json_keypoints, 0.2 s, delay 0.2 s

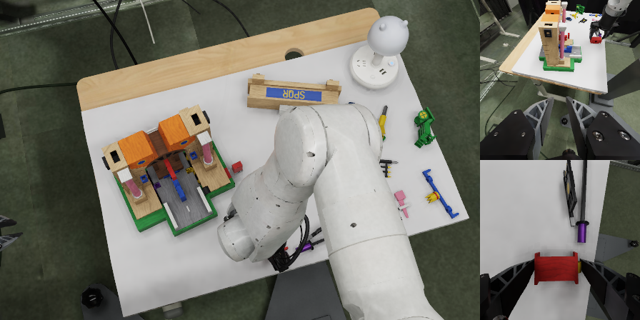R 268 -161 49, 6 -25 -97, -98 -20 0, 71. L 389 327 222, 15 -61 -78, -97 -24 0, 21. Camera 83 -37 1230, 31 -8 -95, -26 -96 0
{"right": {"points": [260.9, -130.4, 164.8, 312.5, -151.7, 49.1, 222.9, -170.0, 48.7]}, "left": {"points": [371.9, 399.7, 315.5, 369.4, 321.7, 222.0, 409.6, 331.4, 222.0]}}

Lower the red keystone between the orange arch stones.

{"right": {"points": [261.6, -129.1, 196.7, 293.1, -154.5, 81.0, 243.6, -164.7, 80.8]}, "left": {"points": [371.9, 399.7, 315.5, 369.1, 321.6, 222.0, 409.9, 331.5, 222.0]}}
